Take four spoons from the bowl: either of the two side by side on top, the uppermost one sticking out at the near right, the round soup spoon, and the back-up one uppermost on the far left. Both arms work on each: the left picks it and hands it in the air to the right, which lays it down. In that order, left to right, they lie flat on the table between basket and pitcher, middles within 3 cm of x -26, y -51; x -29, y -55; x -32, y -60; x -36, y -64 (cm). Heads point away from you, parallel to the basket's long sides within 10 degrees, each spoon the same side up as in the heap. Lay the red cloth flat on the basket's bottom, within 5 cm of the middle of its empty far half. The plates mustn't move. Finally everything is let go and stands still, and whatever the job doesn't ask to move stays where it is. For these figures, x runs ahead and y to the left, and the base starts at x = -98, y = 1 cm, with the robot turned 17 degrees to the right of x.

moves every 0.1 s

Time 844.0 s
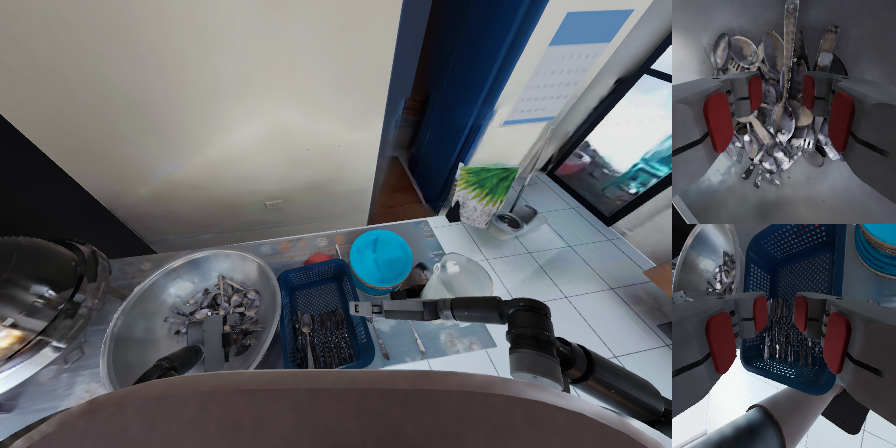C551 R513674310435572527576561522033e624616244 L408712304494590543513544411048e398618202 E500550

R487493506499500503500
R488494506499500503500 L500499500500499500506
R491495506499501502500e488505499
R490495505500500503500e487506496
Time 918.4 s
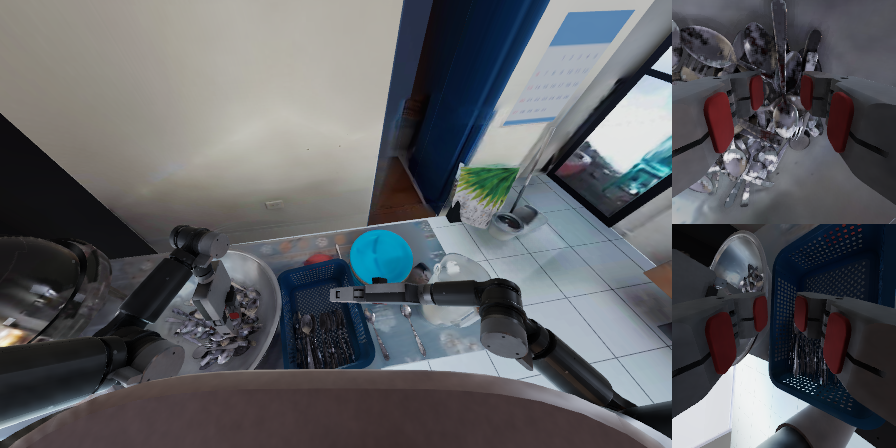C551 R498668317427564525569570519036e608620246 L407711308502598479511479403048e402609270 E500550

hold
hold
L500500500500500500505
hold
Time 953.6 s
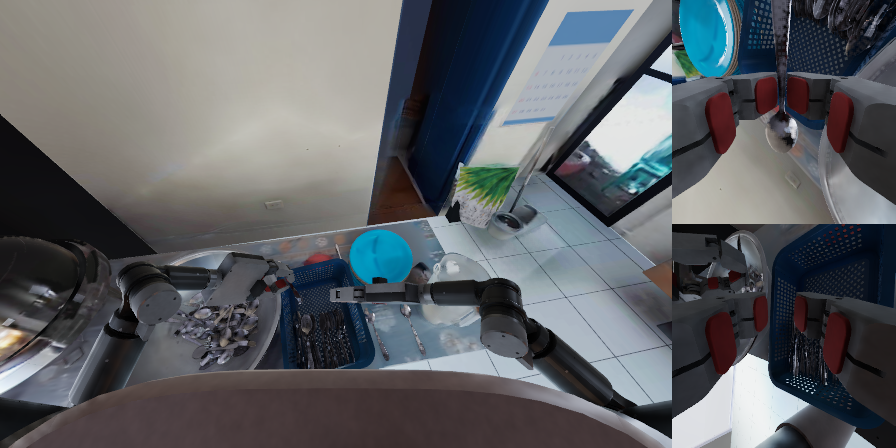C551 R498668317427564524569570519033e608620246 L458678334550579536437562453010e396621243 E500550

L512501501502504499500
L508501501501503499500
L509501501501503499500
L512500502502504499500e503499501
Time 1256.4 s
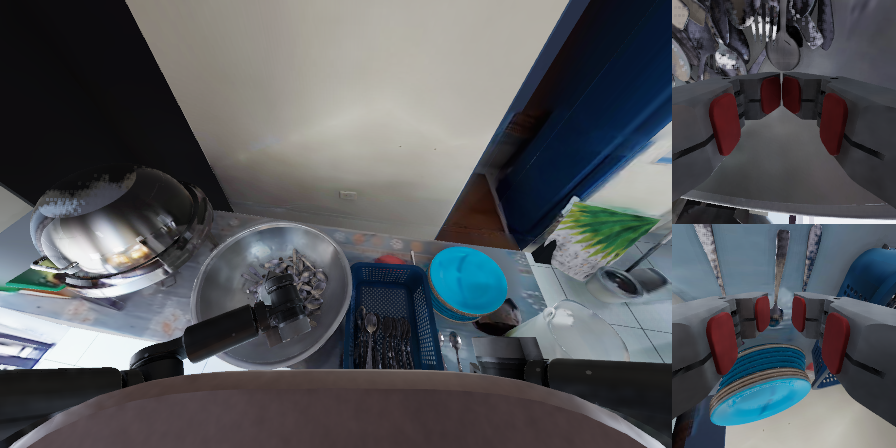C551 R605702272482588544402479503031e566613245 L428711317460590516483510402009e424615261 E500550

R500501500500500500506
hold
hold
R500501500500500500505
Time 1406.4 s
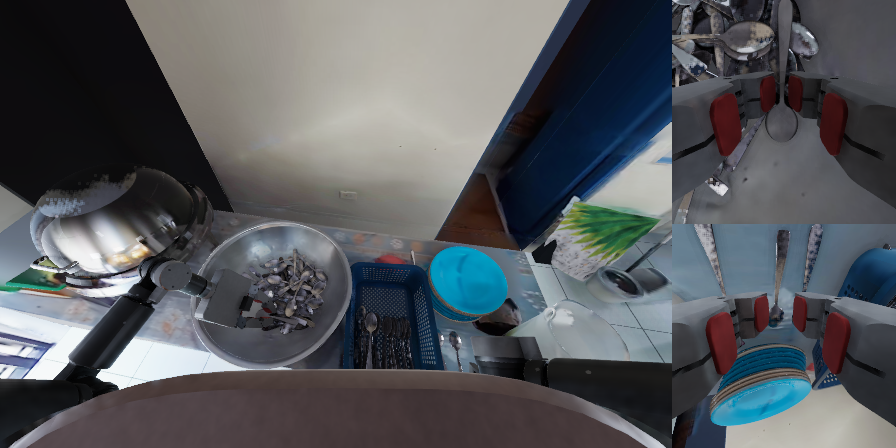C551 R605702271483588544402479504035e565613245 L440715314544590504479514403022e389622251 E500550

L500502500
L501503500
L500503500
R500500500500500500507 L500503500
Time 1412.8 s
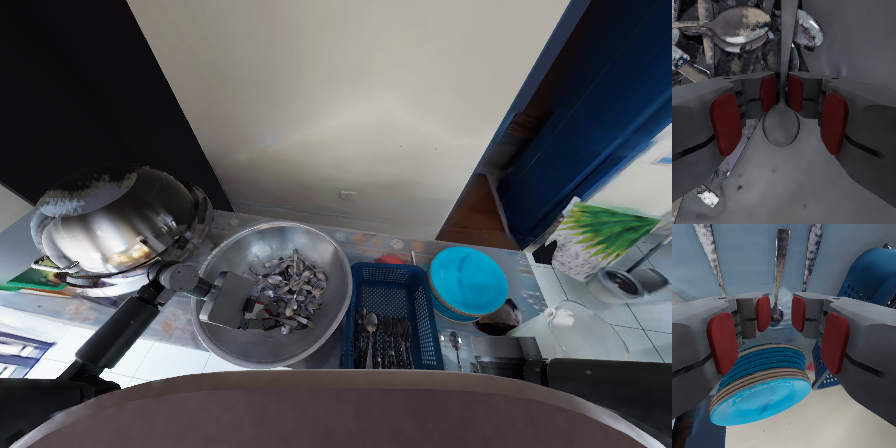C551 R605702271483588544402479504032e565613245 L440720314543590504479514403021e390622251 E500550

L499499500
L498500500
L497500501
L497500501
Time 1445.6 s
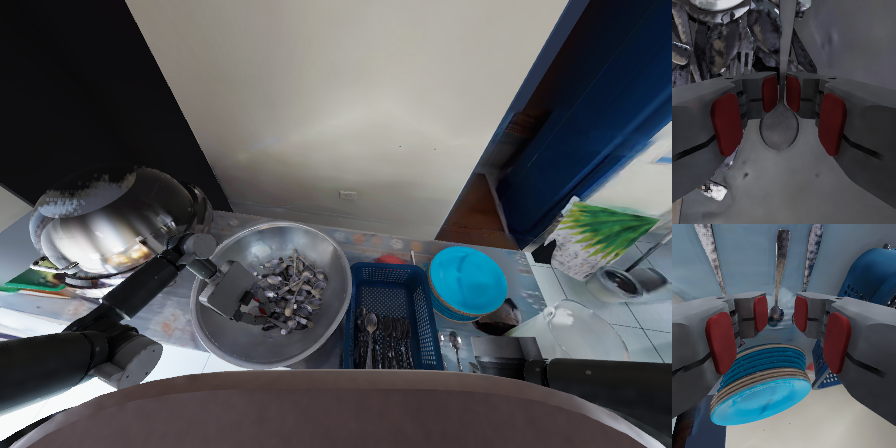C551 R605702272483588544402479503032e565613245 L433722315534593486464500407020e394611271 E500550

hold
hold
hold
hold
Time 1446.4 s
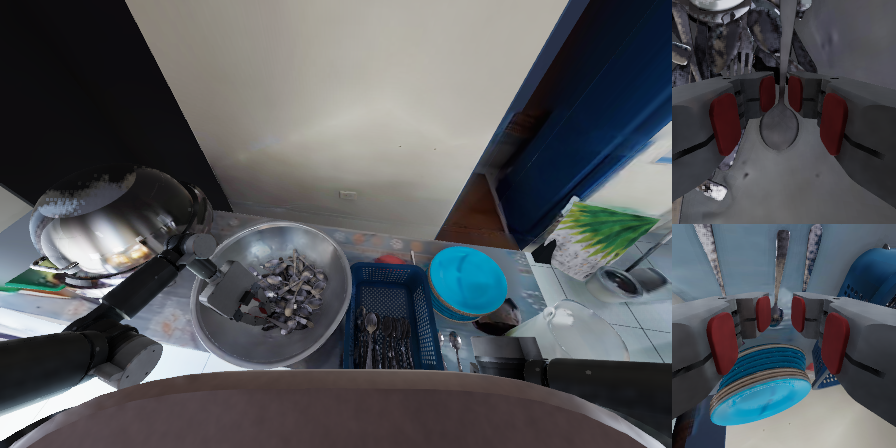C551 R605702272483588544402479503033e565613245 L433722315534593486464500407023e394611271 E500550

R500501500500500500507
hold
hold
R500500500500500500506 L500500500500500500505
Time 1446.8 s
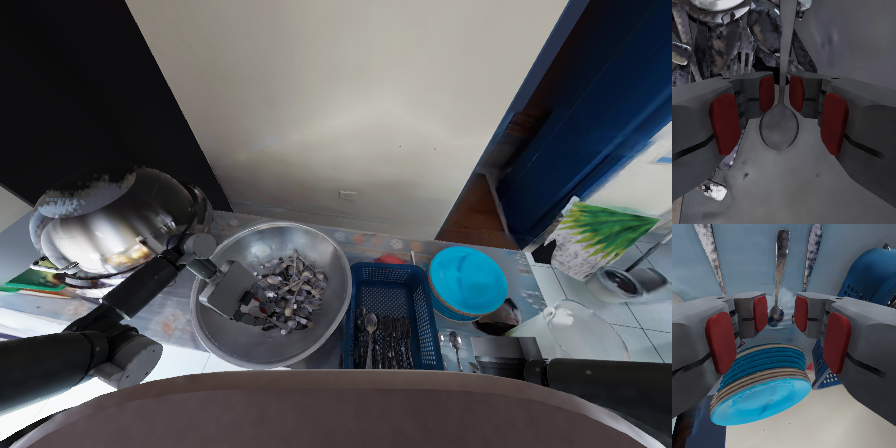C551 R605702272483588544402479503036e565613245 L433722315534593486464500407023e394611271 E500550

hold
hold
hold
hold
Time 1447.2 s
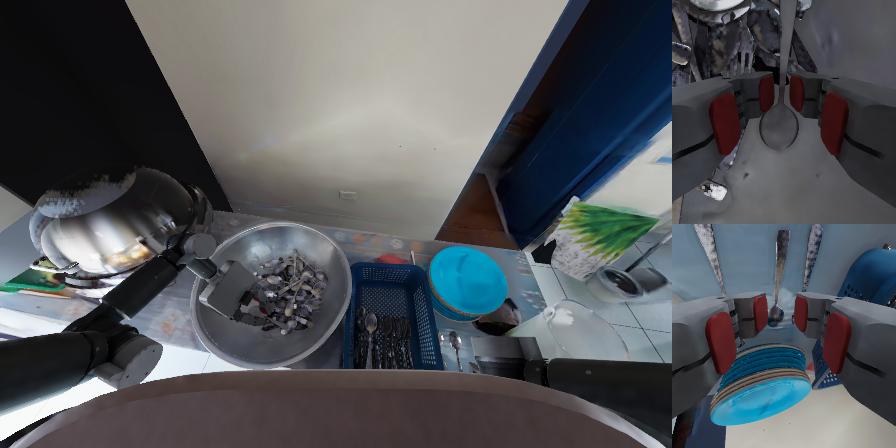C551 R605702272483588544402479503033e565613245 L433722315534593486464500407023e394611271 E500550

hold
hold
R500500500500500500505
hold
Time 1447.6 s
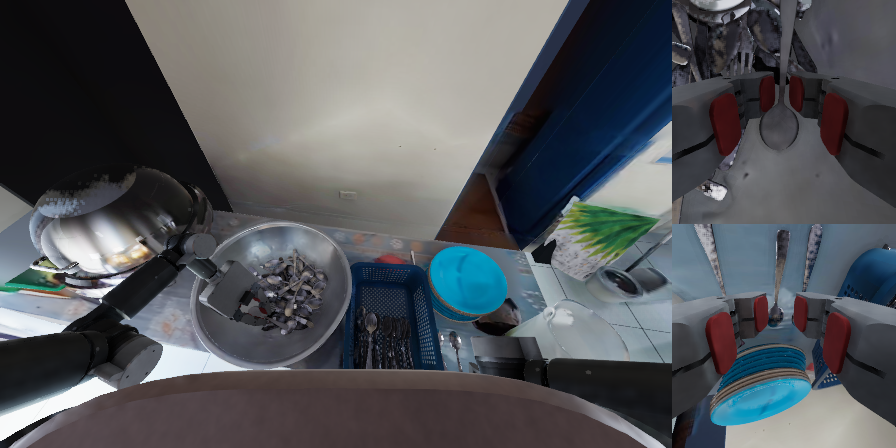C551 R605702272483588544402479503035e565613245 L433722315534593486464500407023e394611271 E500550

hold
R500501500500500500507
hold
hold
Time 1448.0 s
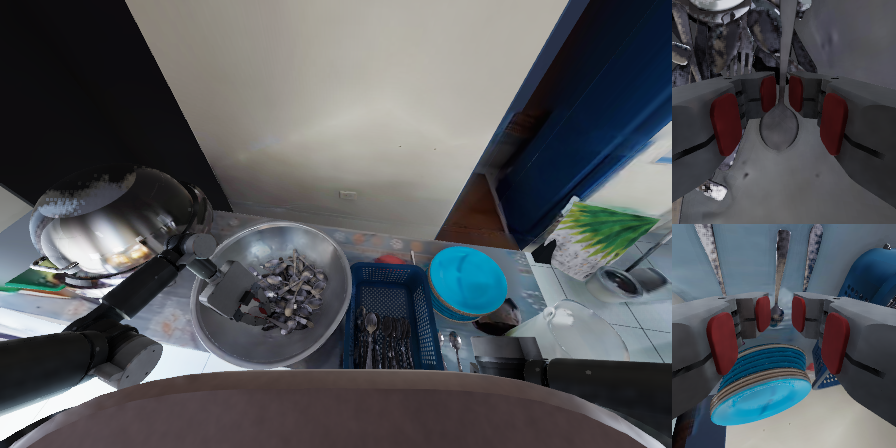C551 R605702272483588544402479503033e565613245 L433722315534593486464500407020e394611271 E500550

R500500500500500500505
hold
hold
hold
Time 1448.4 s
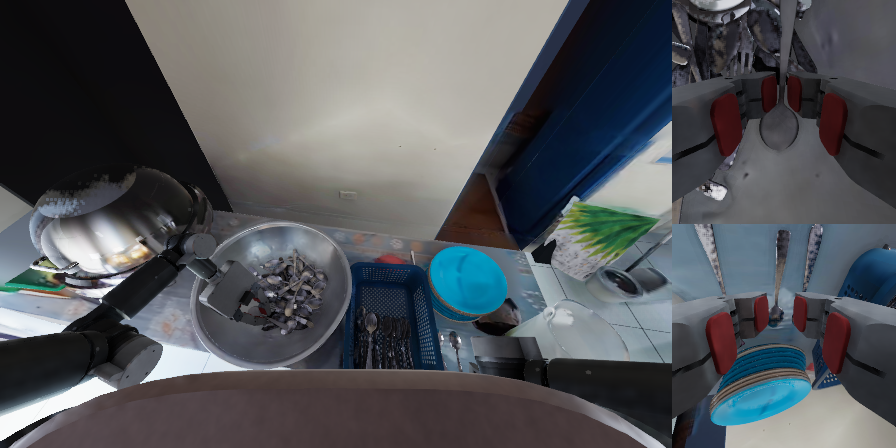C551 R605702272483588544402479503035e565613245 L433722315534593486464500407020e394611271 E500550

hold
hold
hold
hold
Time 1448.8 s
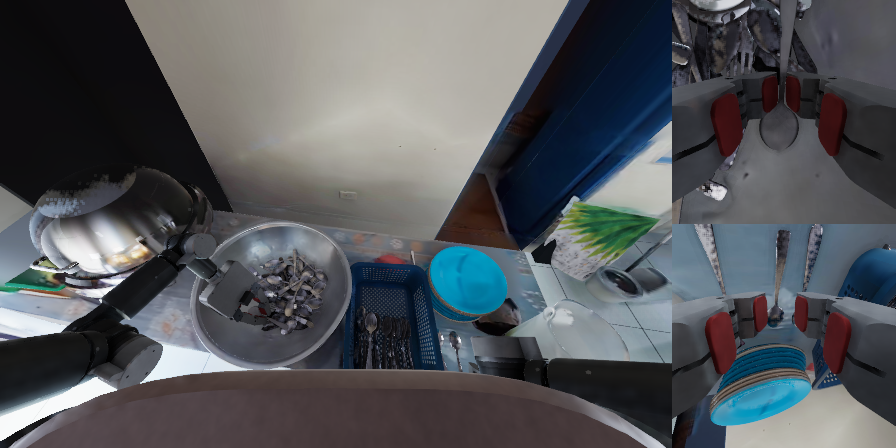C551 R605702272483588544402479503037e565613245 L433722315534593486464500407019e394611271 E500550

hold
hold
hold
hold
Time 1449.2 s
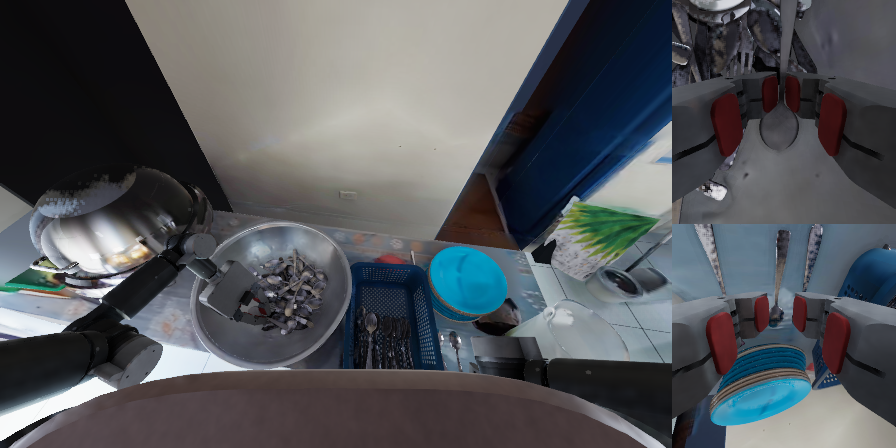C551 R605702272483588544402479503031e565613245 L433722315534593486464500407021e394611271 E500550

L500500500500500500505
R500500500500500500507
hold
hold
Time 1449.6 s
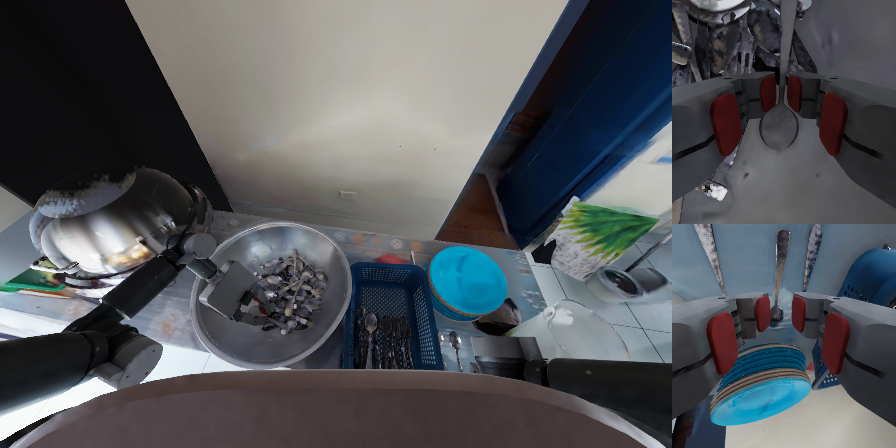C551 R605702272483588544402479503033e565613245 L433722315534593487464500407022e394611271 E500550

R500501500500500500505
hold
hold
L500500500500500500505
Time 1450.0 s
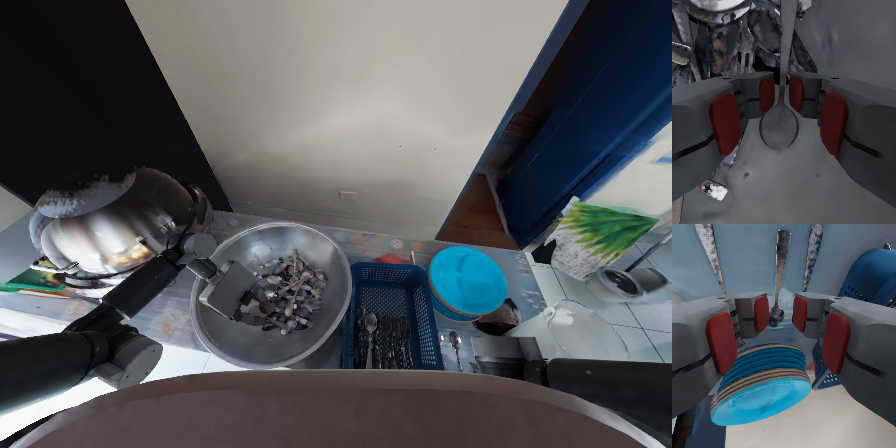C551 R605702272483588544402479503033e565613245 L433722315534593487464500407023e394611271 E500550

hold
hold
hold
R500500500500500500506
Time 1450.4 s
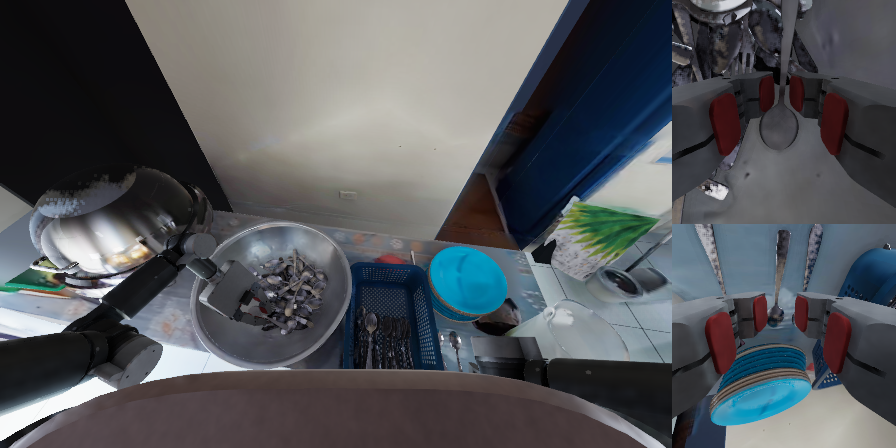C551 R605702272483588544402479503036e565613245 L433722315534593487464500407023e394611271 E500550

hold
hold
R500500500500500500506
hold
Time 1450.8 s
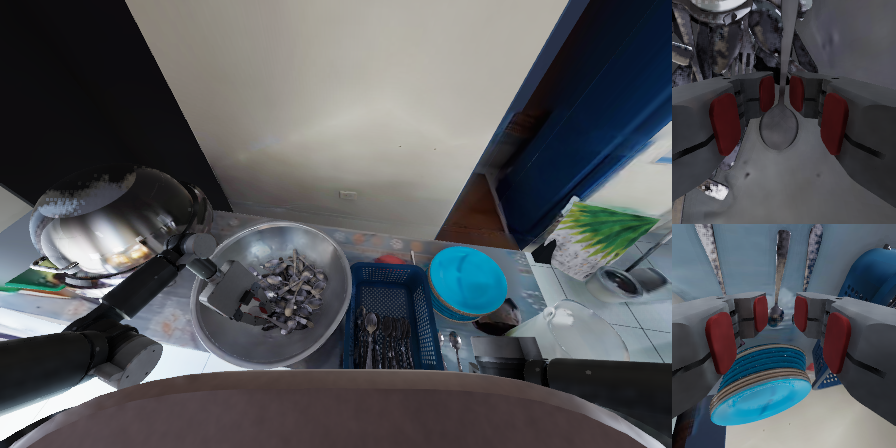C551 R605702272483588544402479503033e565613245 L433722315534593487464500407022e394611271 E500550

L499501500
L498501501
L498500501
L498500501
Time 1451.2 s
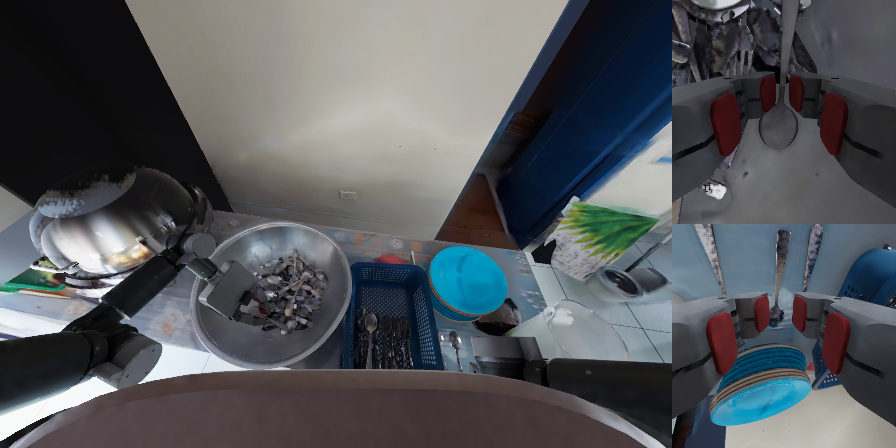C551 R605702272483588544402479503032e565613245 L432722315534593486464500407022e393611271 E500550

L498500501
R500500500500500500507 L498500501
L498501501
L497501501
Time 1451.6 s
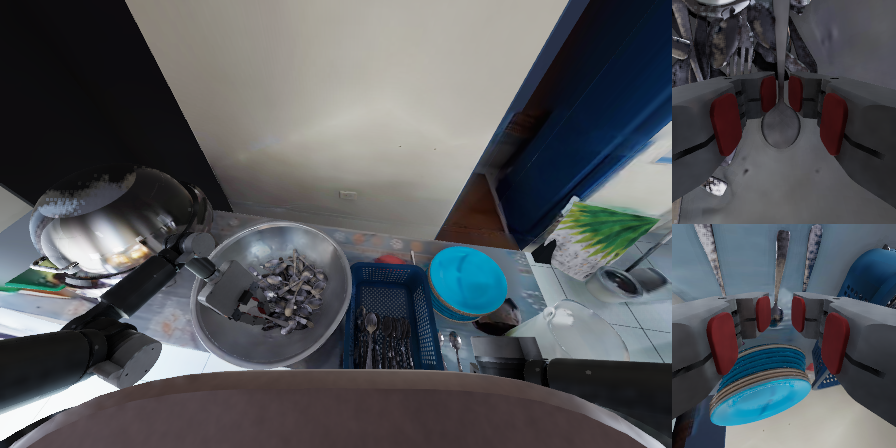C551 R605702272483588544402479503029e565613245 L432722316534593486464500407021e393611272 E500550

R500501500500500500506 L497500501
R501501500 L498500501
L498500501
R500500500500500500505 L498500501
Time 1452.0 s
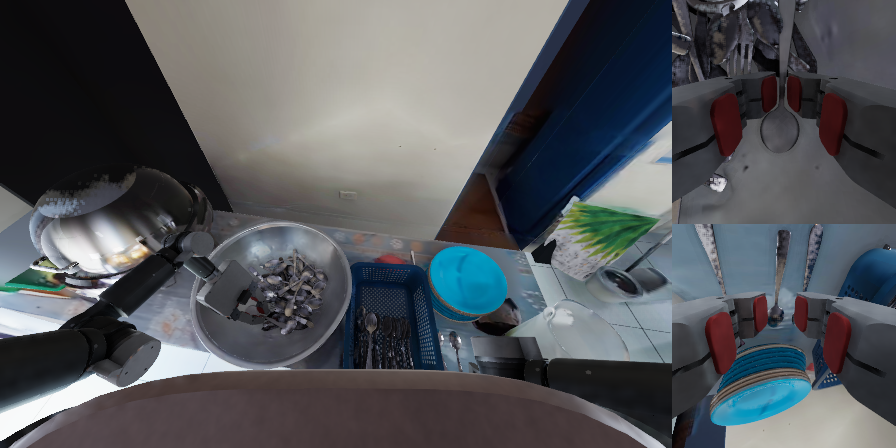C551 R605702272483588544402479503036e566613245 L430722316534593486464500407020e393610272 E500550

L498501501
L498501501
L498500501
L498500501
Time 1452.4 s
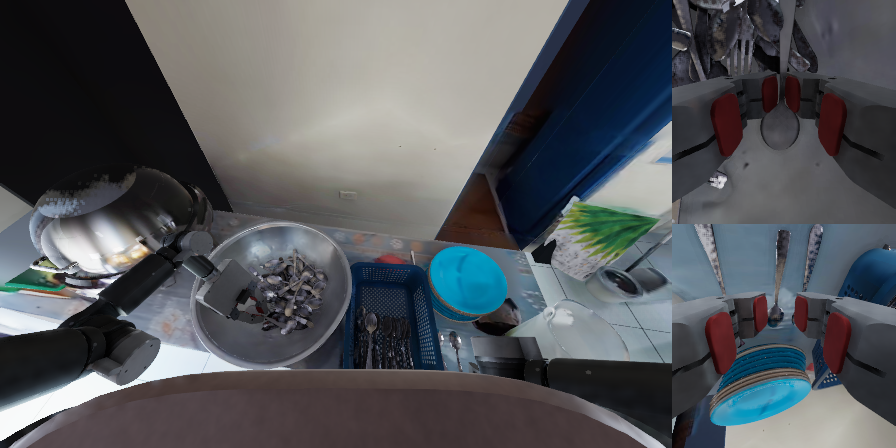C551 R605702272483588544402479503036e566613245 L430722316534593486464500407018e392610273 E500550

L498500501
L498500501
L497501501
L497501501
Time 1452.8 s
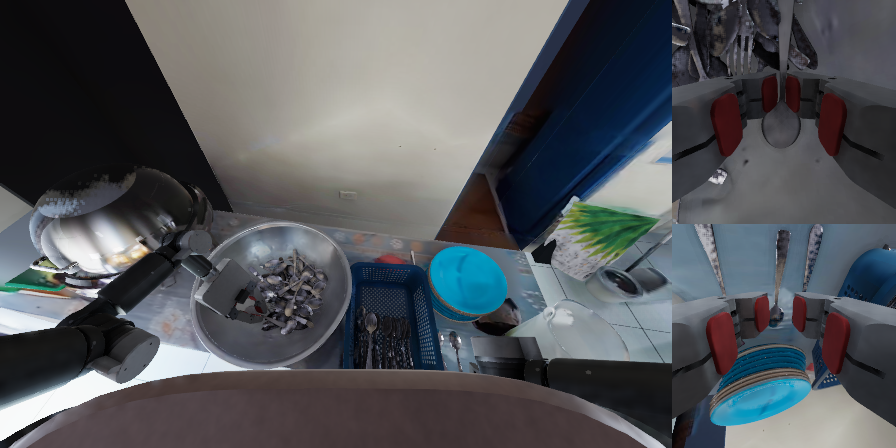C551 R605702272483588544402479503032e566613245 L429722317534593486464500407019e392609273 E500550

L498500501500500500505
L498500501
L498500501
L498500501
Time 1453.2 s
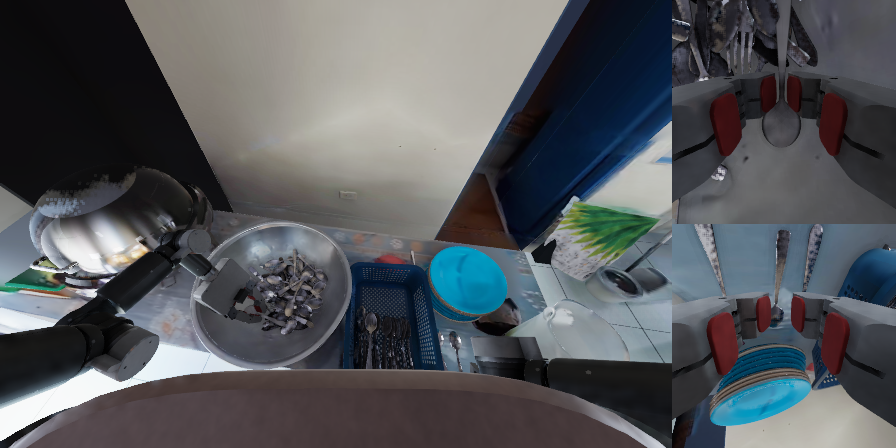C551 R605702272483588544402479503029e566613245 L428722317534593486464499407020e391609274 E500550

R500500500500500500506 L498501501
L498501501
L498500501
R500501500500500500505 L498500501
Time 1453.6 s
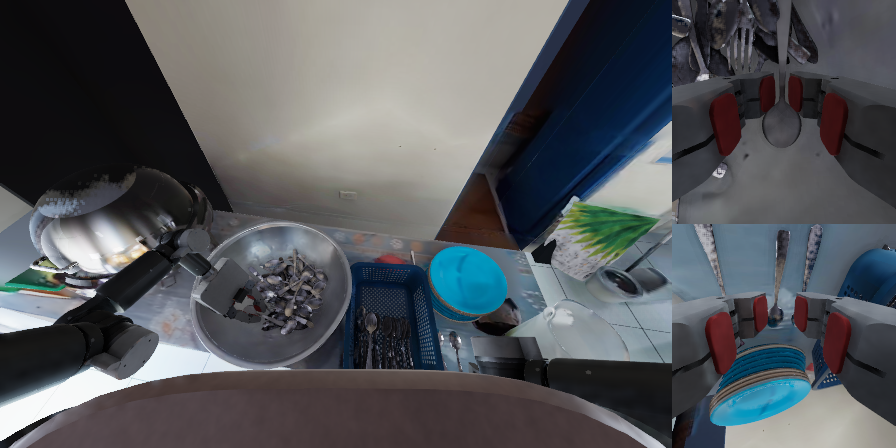C551 R605702272483588544402479503036e566613245 L427722317534593486464500407023e391608274 E500550

L497500501
L498500501
L498500501
R500500500500500500505 L498501501500501500505
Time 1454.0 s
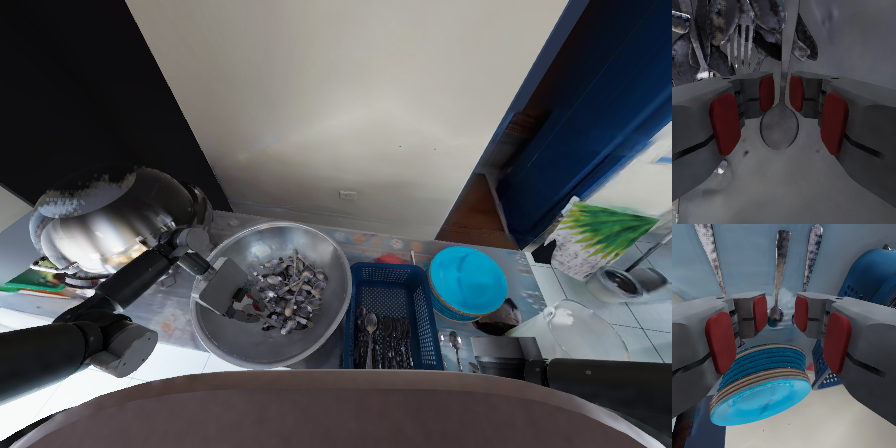C551 R605702272483588544402479503035e566613245 L426722318534593486464499407023e391608275 E500550

L498501501
L498500501e498502498
R500500499500500500506 L498500501
L497500501501500500505
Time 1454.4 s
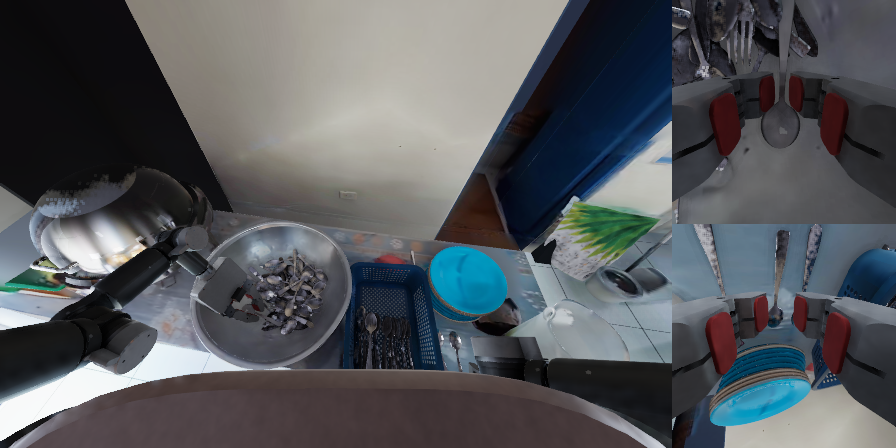C551 R605702272482588544402479503032e566613245 L425722318535593487464500407022e390607275 E500550

L498500501e499502498
R500501500500500500507 L498501500
L498501500
L498500501500500500505
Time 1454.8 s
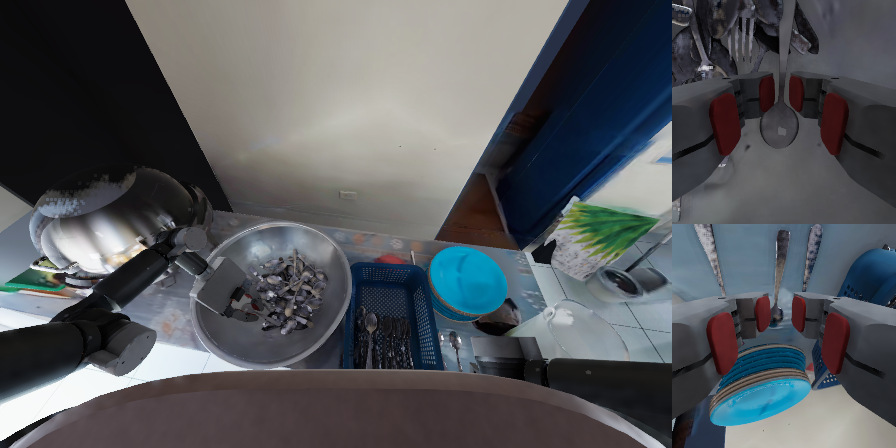C551 R605702272482588544402479503033e566613245 L424722318534593487464500407022e390607275 E500550

hold
hold
hold
L500501500500500500506
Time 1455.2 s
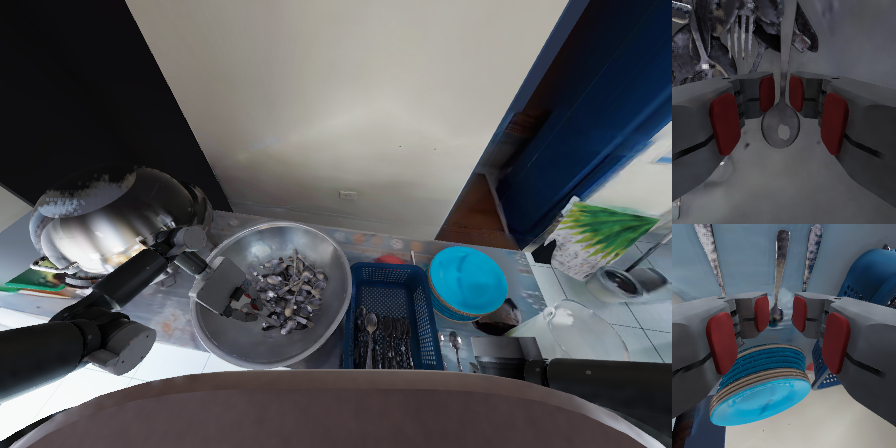C551 R605702272482588544402479503032e566613245 L424722318534593487464500407023e390607275 E500550

R500500500500500500505
hold
hold
R500500500500500500506
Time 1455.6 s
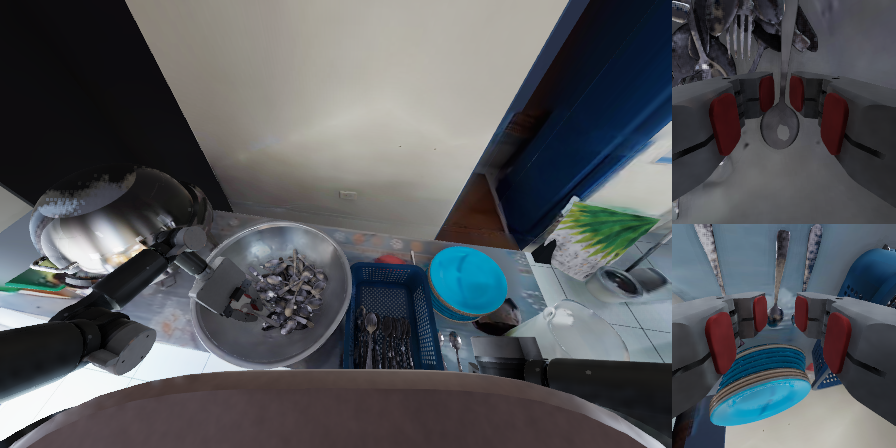C551 R605702272482588544402479503036e566613245 L424722318534593487464500407022e390607275 E500550

hold
hold
R500500500500500500505
hold
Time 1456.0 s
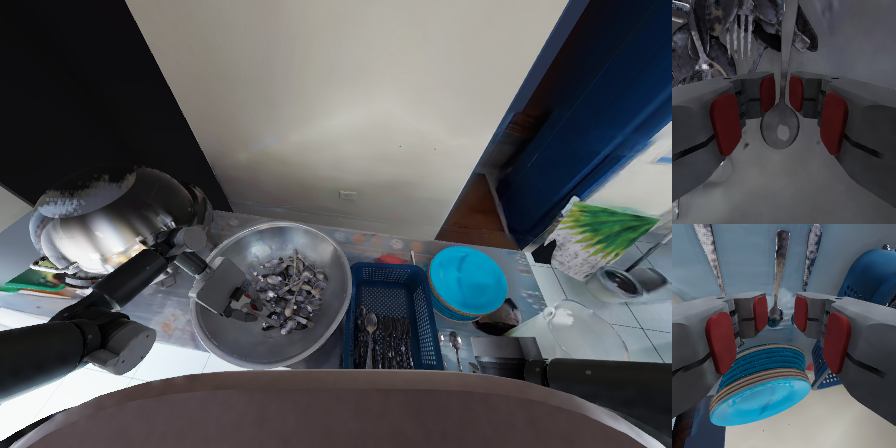C551 R605702272482588544402479503033e566613245 L424722318534593487464500407021e390607275 E500550

hold
hold
hold
hold
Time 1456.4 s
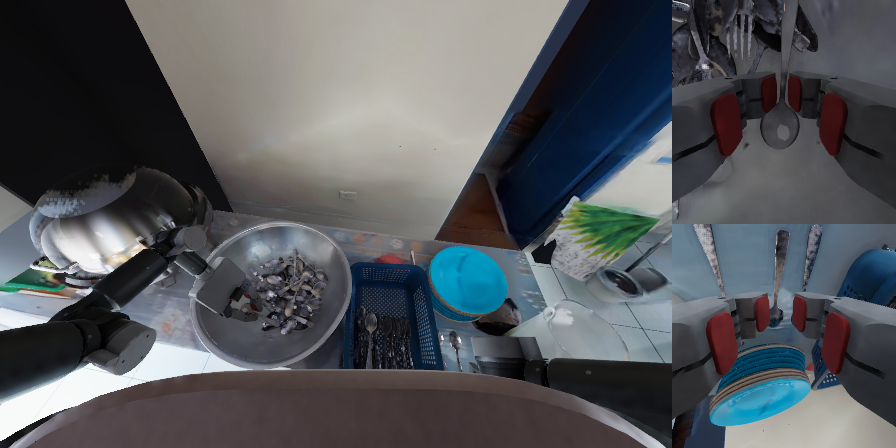C551 R605702272482588544402479503031e566613245 L424722318534593487464500407020e390607275 E500550

hold
R500501500500500500506 L500500500500500500505
hold
hold
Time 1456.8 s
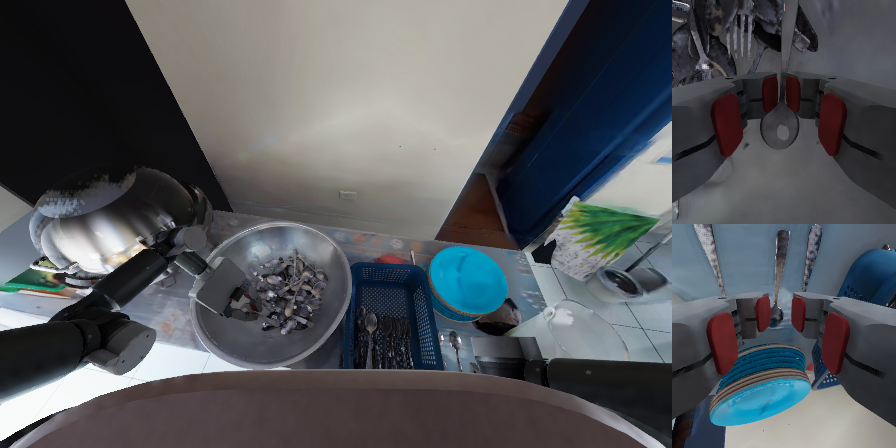C551 R605702272482588544402479503033e566613245 L424722318534593487464500407020e390607275 E500550

R500500500500500500507
hold
hold
R500500500500500500505
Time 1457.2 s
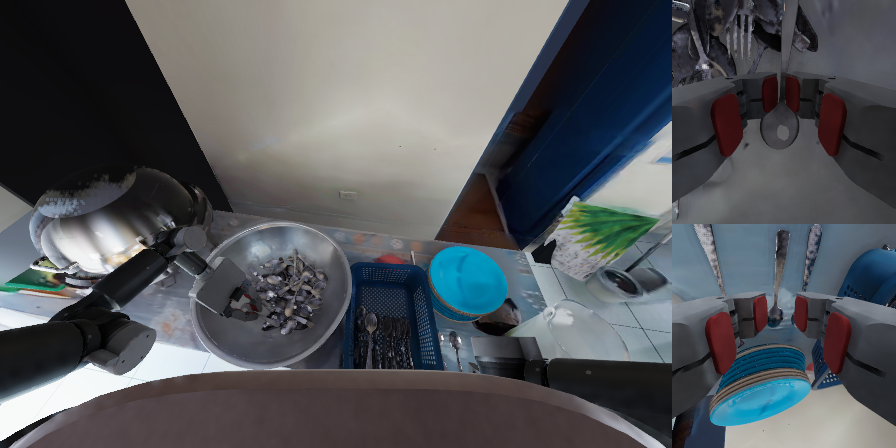C551 R605702272482588544402479503036e566613245 L424722318534593487464500407021e390607275 E500550

L500500500500500500505
hold
hold
hold
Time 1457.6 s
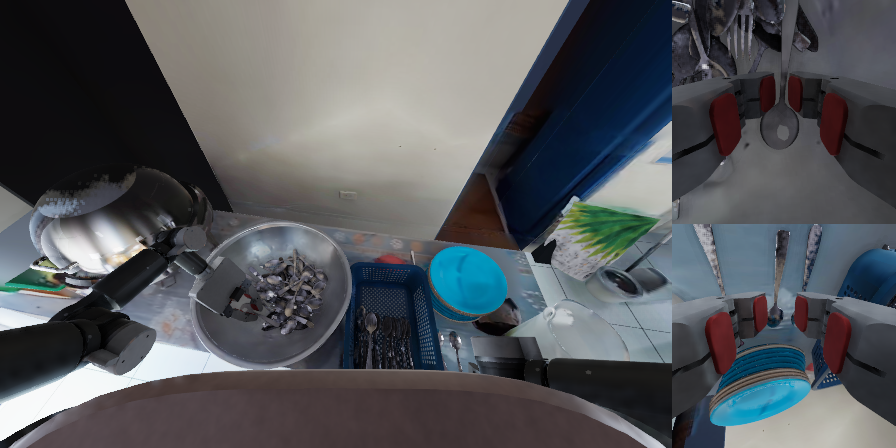C551 R605702272482588544402479503037e566613245 L424722318534593487464500407022e390607275 E500550

hold
hold
hold
L500501500500500500505
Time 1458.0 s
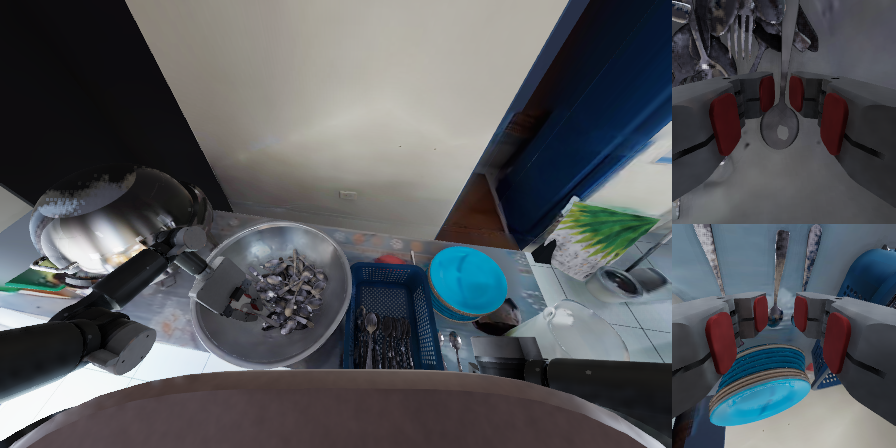C551 R605702272482588544402479503035e566613245 L424722318534593487464500407023e390607275 E500550

hold
R500501500500500500505
hold
hold
